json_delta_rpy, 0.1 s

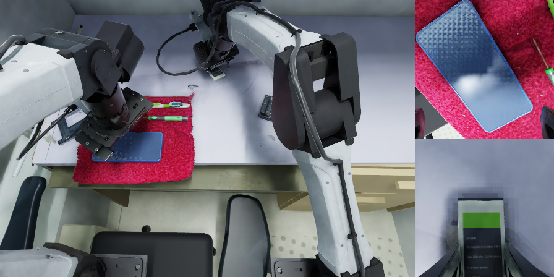R 533 8 21, 34 23 -91, 52 -85 -2, 35. L 272 184 101, 8 14 -99, 85 -52 -1, 92. Camera 55 -3 569, 41 2 -91, 2 -100 -1

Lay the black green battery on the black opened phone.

{"right": {"position": {"x": -2.2, "y": -1.1, "z": -5.1}, "rotation": {"roll": -0.4, "pitch": 0.8, "yaw": 0.0}, "grip": 0.25}}
